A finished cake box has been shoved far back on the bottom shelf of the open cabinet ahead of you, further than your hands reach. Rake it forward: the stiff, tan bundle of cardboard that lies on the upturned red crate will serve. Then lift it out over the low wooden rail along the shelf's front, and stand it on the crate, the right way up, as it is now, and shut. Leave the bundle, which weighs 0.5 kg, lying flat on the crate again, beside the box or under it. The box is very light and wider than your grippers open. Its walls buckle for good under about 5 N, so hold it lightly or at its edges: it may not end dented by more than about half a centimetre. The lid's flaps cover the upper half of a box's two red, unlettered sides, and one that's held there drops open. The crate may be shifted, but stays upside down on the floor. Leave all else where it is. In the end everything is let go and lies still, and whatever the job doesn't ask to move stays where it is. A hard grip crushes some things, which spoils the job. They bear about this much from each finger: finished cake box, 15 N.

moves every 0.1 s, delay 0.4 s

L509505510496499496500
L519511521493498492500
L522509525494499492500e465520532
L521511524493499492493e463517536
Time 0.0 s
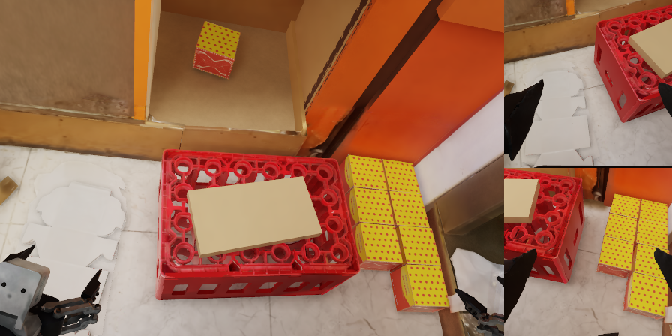C557 R640653298477560576596501528092e626616156 L475650294520559578597500475093e469596147

L522514524491499492493
L520511523492499492495
L520512521492499492495e452492546
L520515523491499492500
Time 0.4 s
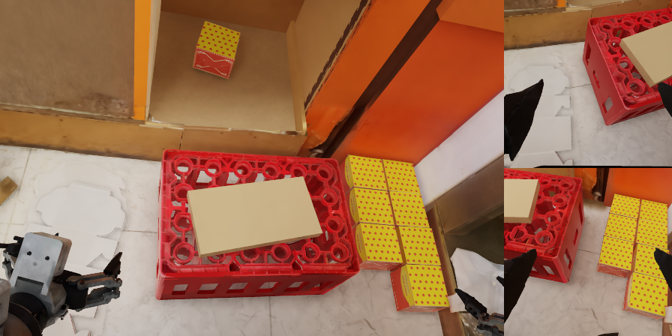C557 R640653298477560576596501528092e626616156 L482654301524564573597488479092e460601156

L518513521492499493500
L517512522492498492495e478503545
L520514523491499491500e479503549
L515513522493499493500
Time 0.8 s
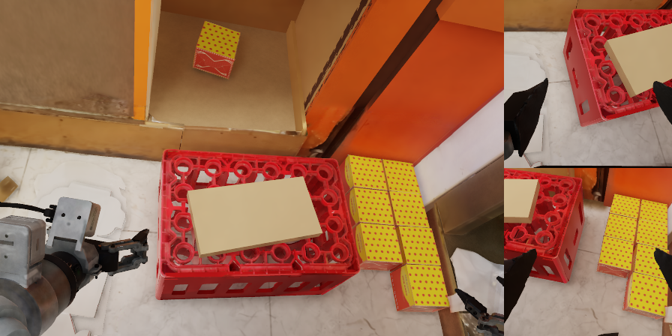C557 R640653298477560576596501528092e626616156 L492660312532570564595472484085e442603176

L516513522493498493500
L520513524491498491500e494508544
L516511522492498493500e493503541
L513513523492498494494
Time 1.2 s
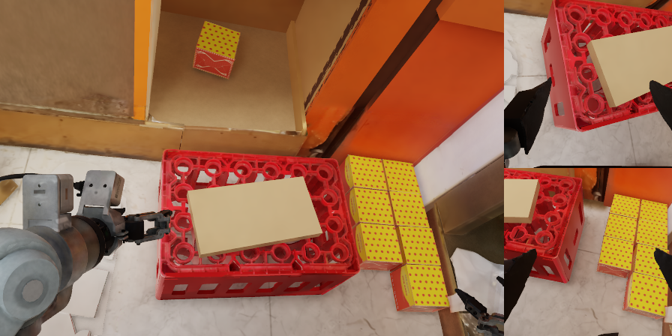C557 R640653298477560576596501528092e626616156 L500664321539572557591459490081e434606195

L520515523491498491494
L517512522492498492495e502506535
L515513522492498493495e502502536
L517514525492498492500
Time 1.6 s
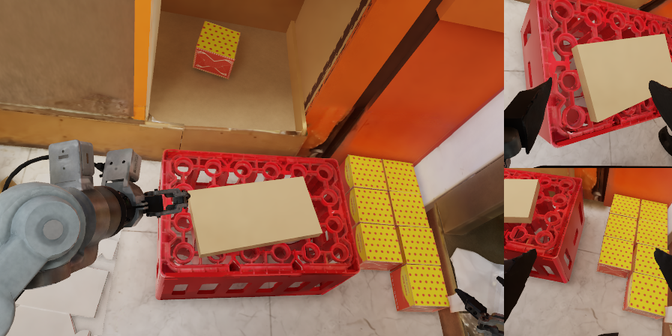C557 R640653298477560576596501528092e626616156 L508669330546574549585448498079e434610211

L516514523492498493500
L516514522492498493495e507501535
L516513524492497492500e507498536
L515513522492497493500
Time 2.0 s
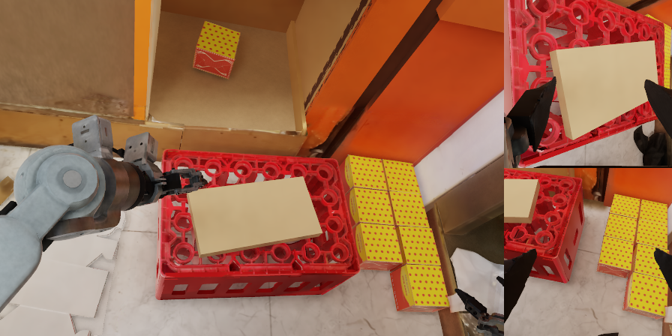C557 R640653298477560576596501528092e626616156 L517673339555573541578437507073e436613226

L507509513495499496500
L506507511496499497500e501493519
L507508512496499496500e501491520
L507507511496499497500
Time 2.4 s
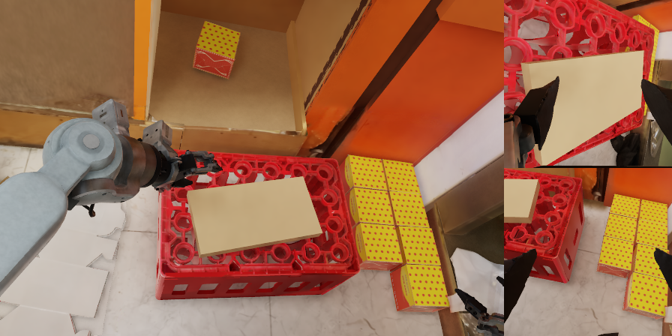C557 R640653298477560576596501528092e626616156 L525678348562570535570430517068e439615239

L505508508496499498500
L506505507498499497500
L504504506498499498500e496487514
L503504504498500499500e493483516
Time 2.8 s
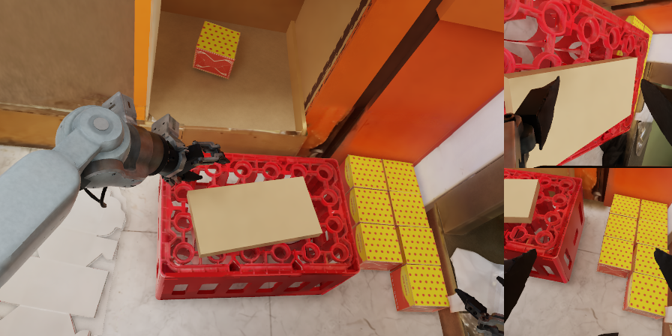C557 R640653298477560576596501528092e626616156 L528680352565569532566428521068e441614246

L500503505498500500500
L502504505498499499500
L504504504498499498500
L502503502e496487510
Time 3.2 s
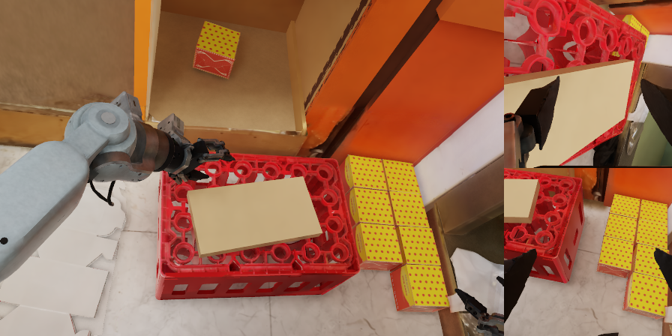C557 R640653298477560576596501528092e626616156 L531681355567568530564426523068e443613251

L500502501e494486509
L497501501
hold
hold
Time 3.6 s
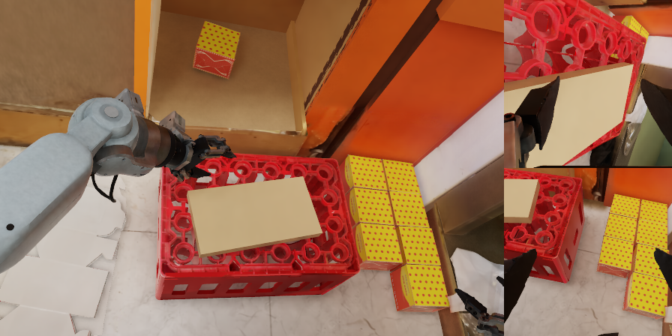C557 R640653298477560576596501528092e626616156 L533682356569567529561425526068e443611254

hold
hold
L504515501
L508529502
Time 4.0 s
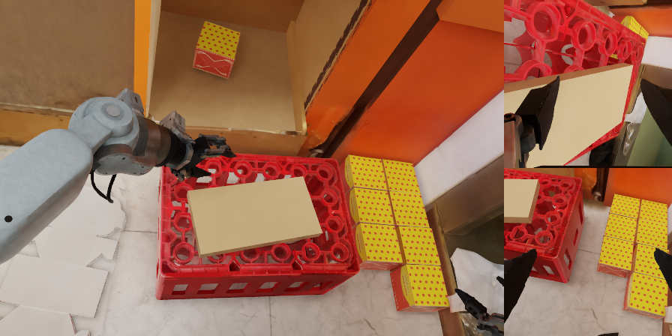C557 R640653298477560576596501528092e626616156 L532682357568567529562426526068e442609256

L506525499
L505519493499498500500e499497502
L507517490501496500500e496496498
L510514474500495501500
L512504466499494500500
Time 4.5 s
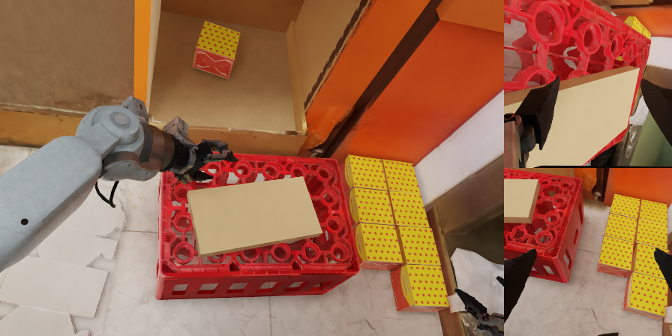C557 R640653298477560576596501528092e626616156 L534689357568567529562426526068e444610257

L515501459499494500500
L516501459499494499500
L517501457499495499500
L515501460499494499500
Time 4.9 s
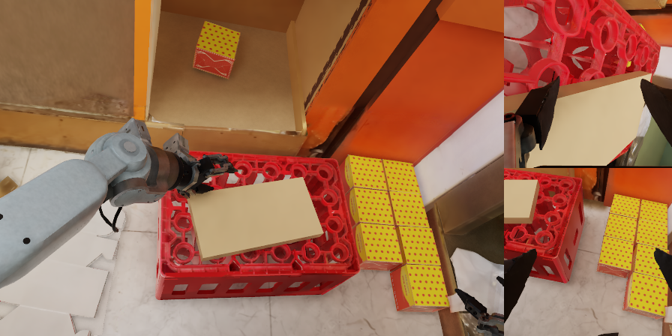C557 R640653298477560576596501528092e626616156 L536694351565567537559426531068e442610252

L515501459499494499500
L515501459499494500500
L508489464500495498500e492499472
L501477469502497495500e487491470
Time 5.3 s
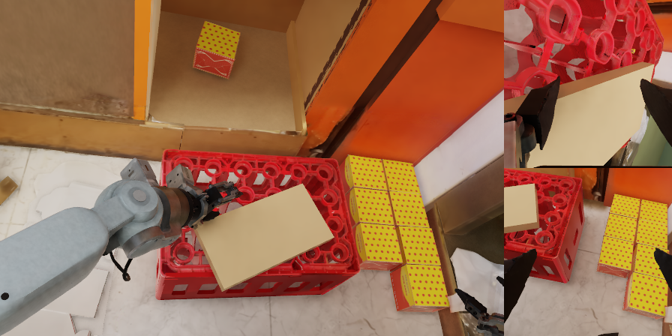C557 R640653298477560576596501528092e626616156 L540694338560567544555425538068e437610242

L495477472505497494500
L497484468506497494500
L498491464504498494500
L500495463503498495500
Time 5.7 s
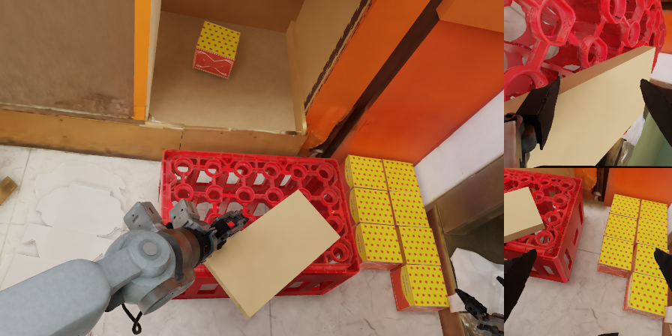C557 R640653298477560576596501528092e626616156 L541691324558565550549424542068e434609232

L500498463504497496500
L502499460504497495500
L501500472502499497500
L500510477503499496500e503504483
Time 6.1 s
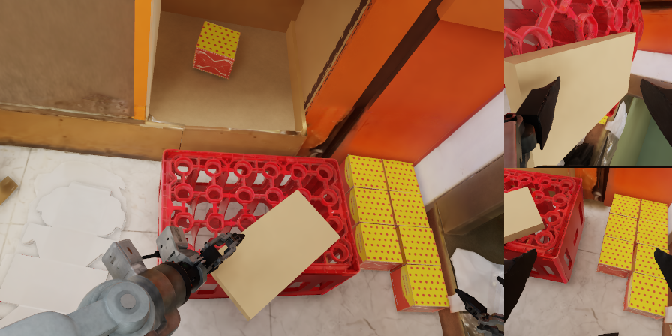C557 R640653298477560576596501528092e626616156 L539685313560555558541417537068e429602222

L499515479507498493500e507511481
L496525475504498494500
L495516487
L497514494502500499500
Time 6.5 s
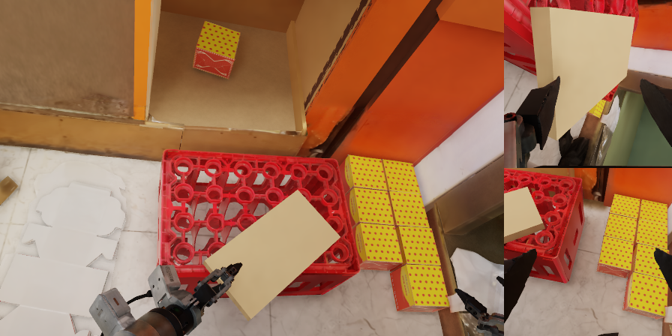C557 R640653298477560576596501528092e626616156 L540685301562546563534411532068e427600216

L499513497504500497500
L498518494502500498500
L498516495502500499500
L499511497502500498500
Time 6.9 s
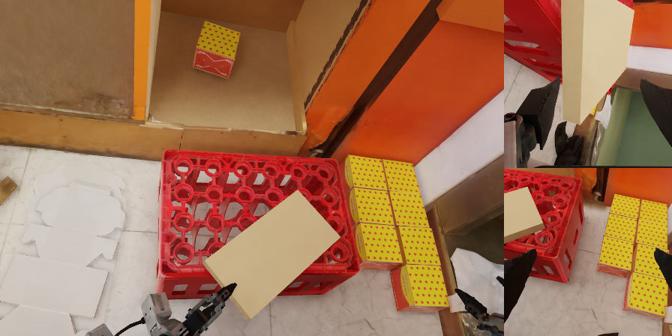C557 R640653298477560576596501528092e626616156 L539691295564539566527408528068e430604211

L499510496
L499509497501500499500
L500507497
L500508496501500499500
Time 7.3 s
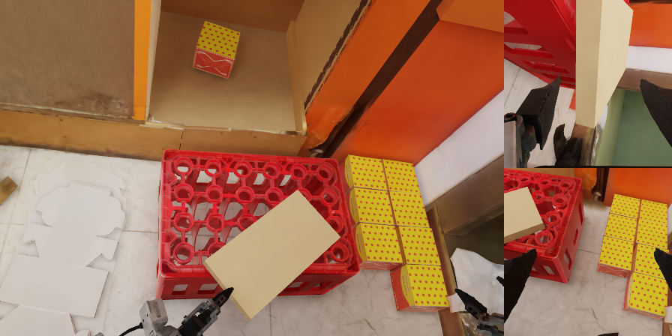C557 R640653298477560576596501528092e626616156 L538696294565534568524406524068e432608210

L500507497
L500505497
L500502498e502502495
Le502502495
